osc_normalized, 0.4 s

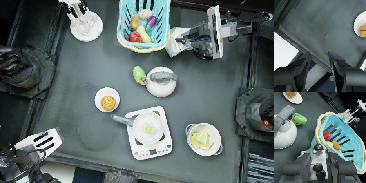R 184 -109 168, -5 82 -57, 70 44 56, 25. L -210 247 185, 8 5 -100, 65 -76 1, 32. Camera -114 1 719, 17 3 -99, 18 -98 0

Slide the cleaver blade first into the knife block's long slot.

[-0.030, -0.004, 0.036, -0.008, 0.008, -0.003, 0.14, 0.000, 0.000, 0.000, 0.000, 0.000, 0.000, 0.00]
